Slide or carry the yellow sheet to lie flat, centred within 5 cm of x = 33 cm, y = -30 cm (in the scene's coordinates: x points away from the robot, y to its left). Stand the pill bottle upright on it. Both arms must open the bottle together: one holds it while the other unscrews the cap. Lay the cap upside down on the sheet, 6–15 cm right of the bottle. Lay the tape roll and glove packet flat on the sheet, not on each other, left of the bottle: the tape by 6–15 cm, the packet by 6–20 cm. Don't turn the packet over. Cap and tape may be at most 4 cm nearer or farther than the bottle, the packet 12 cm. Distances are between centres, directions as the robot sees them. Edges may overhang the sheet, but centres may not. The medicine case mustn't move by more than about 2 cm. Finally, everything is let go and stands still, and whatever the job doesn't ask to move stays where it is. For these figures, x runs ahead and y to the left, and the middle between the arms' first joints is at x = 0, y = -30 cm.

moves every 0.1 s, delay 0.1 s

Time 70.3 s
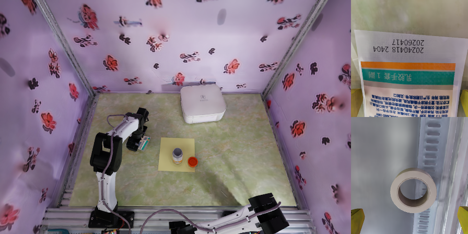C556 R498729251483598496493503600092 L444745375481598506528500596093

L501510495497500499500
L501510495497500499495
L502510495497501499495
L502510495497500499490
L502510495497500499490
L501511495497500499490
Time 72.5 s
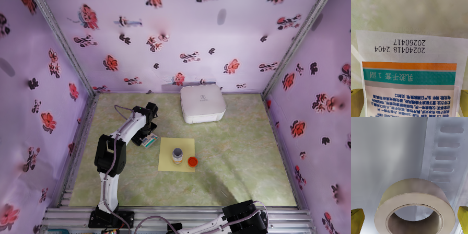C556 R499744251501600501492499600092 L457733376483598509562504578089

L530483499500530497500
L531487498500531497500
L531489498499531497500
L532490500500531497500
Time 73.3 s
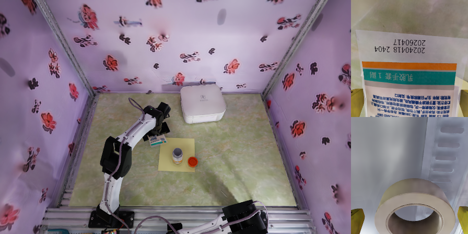C556 R499744251501600501492499600092 L473729376490598517594503535089

L530508496504523495500
L526510495505519494500
L519508494504514494500
L514500498504509494500
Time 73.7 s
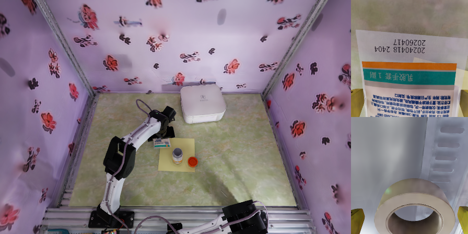C556 R499744251501600501493499600092 L479736374493598518598503518089

L512495502504506494500
L510495500503505495500
L508498497502505496500
L507501494500505497500
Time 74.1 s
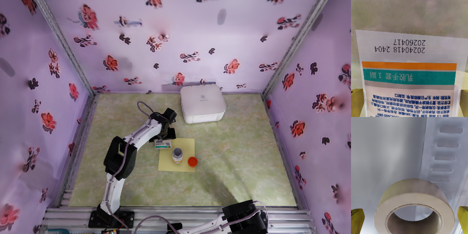C556 R499744251501600501493499600092 L480737376496598521599501517089

L507502494500504497500
L507501495500504497500
L506501494499504497500
L505500494499504497500
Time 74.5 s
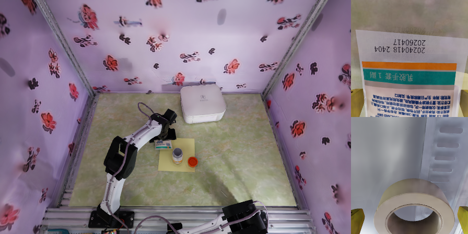C556 R499744251501600501493499600092 L481738376496598522599500516089

L505500494499504497500
L505500493499504497500
L505499493499504498500
L505498494499504498500
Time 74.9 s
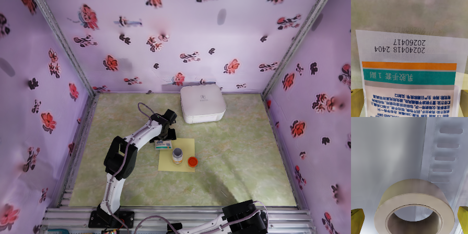C556 R498744251501600501493499600092 L481739375496598522599500516089

L505498494499504497500
L505498494499504497500
L505498494499504497500
L505498494499504498500
L505498494499504498500
L504497495499503498500
L504497495499503498500
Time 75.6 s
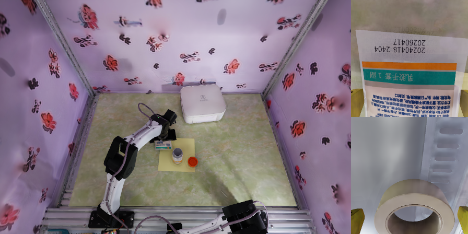C556 R498744251501600501493499600092 L481739375496598522599500515089

L504497495499503498500
L503497495499503498500
L503497495499503498500
L503497495499502498500
L503497496
L503497496
L503497496
L503497496
L503497496
L502497496
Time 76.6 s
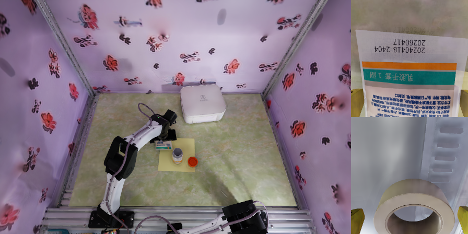C556 R499744251501600501493499600092 L481739375497598521599500514089

L501497496
L501496497
L501495499
L501494499
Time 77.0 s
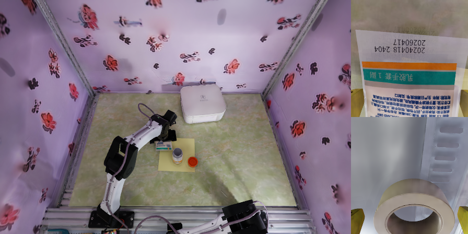C556 R499744251501600501493499600092 L481740374498598520599499514089

L501494499
R500500500500500500495 L501498499
R500500500500500500495 L501502499500501500500
R500500500500500500490 L502505499499502501500
R500500500500500500490 L502507499
R500500500500500500490 L502508500
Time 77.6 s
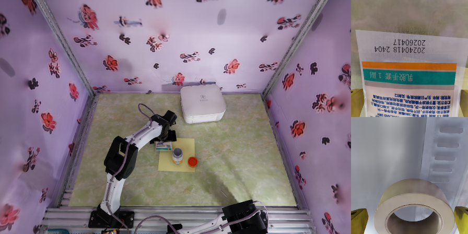C556 R499744251501600501493499600080 L482740374498598520599500513089

R500500500500500500490 L501510500498501501500
R498485502499500505490 L501510500498501501514
R497470505498500510490 L500510499498501501505
R496457507496500514490 L500508500
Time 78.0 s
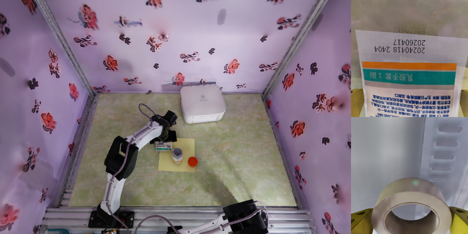C556 R499741252498600500493500600068 L482741374498598519599500512093

R495467506497500511490 L501507500
R493482518499499506495 L501507500
R493497529501498500495 L501507500
R491500540502498499495 L500507500
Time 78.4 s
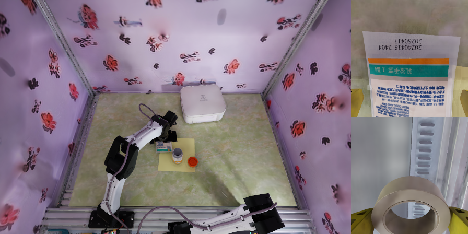C556 R496731257485599497494502600068 L482741374498598519599500512093

R494500528502497499505 L500507500
R494500527502496498500 L499493501
R492499529502495498500 L497479503
R489499537502495497500 L496466505
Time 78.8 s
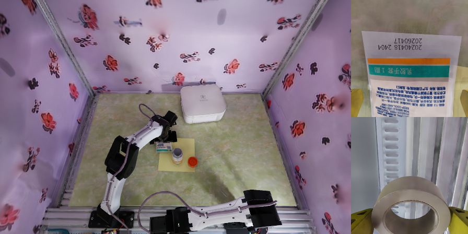C556 R495731268486599499494501600068 L482740374498598519599500512093

R488499530502497498500 L496468505
R487501528501496497500 L484472499500501501500
R489503530501495496500 L472476494500501502500
R486502537501495496500 L462472493501501502500
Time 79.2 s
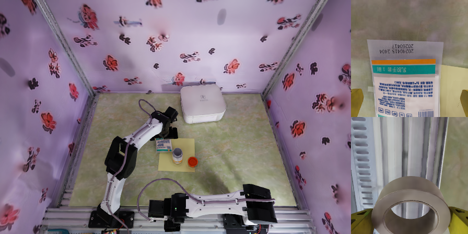C556 R492730279485599500493499600068 L481735376498598520600500510093

R489502530501496497500 L468471494
R489502528501495497500 L467473493503502500500
R490503530501495496500 L465479491504503500500
R486503536501495496500 L458483489504503501500
